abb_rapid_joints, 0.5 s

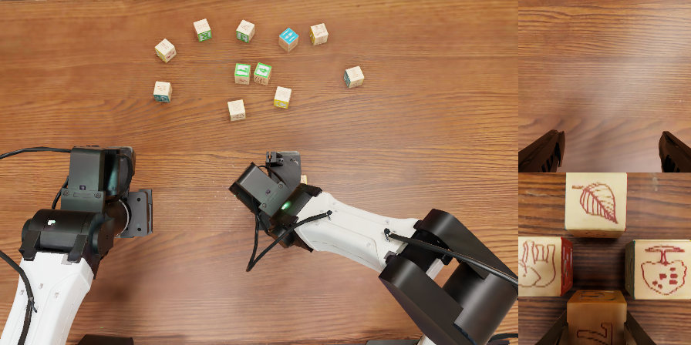R joints 47 105 55 -26 18 45, 281 -21 22, 40 -1 -92, 1 -100 2, 29. L joints -6 63 45 -49 -3 -6, 250 233 140, 40 0 -92, 1 -100 0, 55. Camera 29 28 909, 33 -1 -94, -2 -100 0
T_ROB_R: MoveAbsJ [47.4,105.0,55.3,-25.6,18.0,45.2], vmax, fine, tool0;
T_ROB_R: g_MoveTo 28.9;
T_ROB_L: MoveAbsJ [-5.6,62.9,45.3,-49.1,-3.2,-5.7], vmax, fine, tool0;
T_ROB_L: g_MoveTo 55.4;

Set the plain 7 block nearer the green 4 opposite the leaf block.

T_ROB_R: MoveAbsJ [47.3,105.0,55.0,-25.2,18.0,45.1], vmax, fine, tool0;
T_ROB_R: g_MoveTo 56.0;
T_ROB_L: g_MoveTo 56.1;
